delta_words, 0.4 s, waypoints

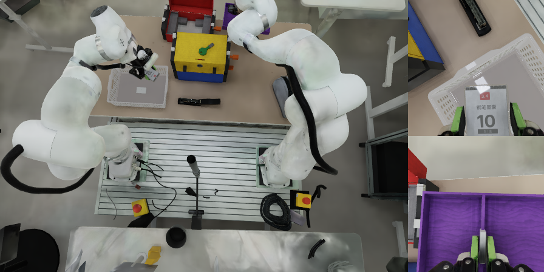R 170 936 780, 5 89 45, 99 0 -12, 8. L -252 1009 523, 31 93 -19, -51 0 -86, 51. Camera 1164, 0 98 22, 100 0 0

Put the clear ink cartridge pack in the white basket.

R right 0 tipaway 0 close 7 L left 13 down 84 near 25 cw 3 close 40
